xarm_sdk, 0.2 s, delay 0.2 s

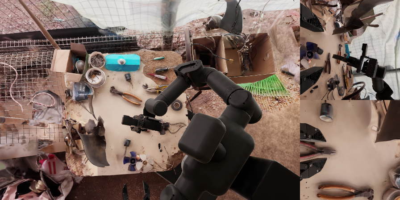R 353 83 63, 37 18 -91, 44 -90 0, 41. L 159 315 198, 72 -66 -22, -70 -68 -22, 85. Camera 216 101 1418, 10 -13 -99, -80 -60 0
right.set_servo_cartesian([353.0, 82.5, 62.8, 180.0, -24.6, 26.0])
right.set_gripper_position(320)
left.set_servo_cartesian([159.1, 315.1, 197.6, -134.4, -72.0, -89.8])
left.set_gripper_position(673)

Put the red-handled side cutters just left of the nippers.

right.set_servo_cartesian([352.2, 79.3, 55.4, 180.1, -24.1, 18.5])
right.set_gripper_position(312)
left.set_servo_cartesian([159.2, 315.4, 197.5, -134.4, -72.0, -89.7])
left.set_gripper_position(676)
